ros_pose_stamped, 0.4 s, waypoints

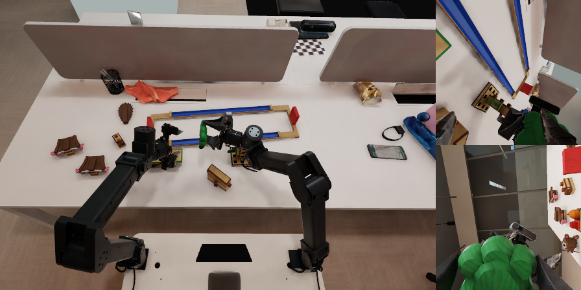R 413 78 216, 24 96 13, -12 16 -98, 70. L 379 170 177, 65 -49 -57, 59 -14 79, 84. Camera -93 41 915, 53 -2 -85, 0 -100 2
right_pose: {position: {x: 0.4134, y: 0.0776, z: 0.2156}, orientation: {x: -0.647, y: 0.132, z: -0.034, w: 0.750}}
right_gripper: {position: 0.0698}
left_pose: {position: {x: 0.3788, y: 0.1701, z: 0.1767}, orientation: {x: 0.741, y: 0.489, z: 0.154, w: 0.435}}
left_gripper: {position: 0.0844}

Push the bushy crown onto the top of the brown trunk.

right_pose: {position: {x: 0.4134, y: 0.0776, z: 0.2156}, orientation: {x: -0.647, y: 0.132, z: -0.035, w: 0.750}}
right_gripper: {position: 0.0286}
left_pose: {position: {x: 0.3371, y: 0.1360, z: 0.2260}, orientation: {x: 0.717, y: 0.302, z: 0.249, w: 0.576}}
left_gripper: {position: 0.0856}
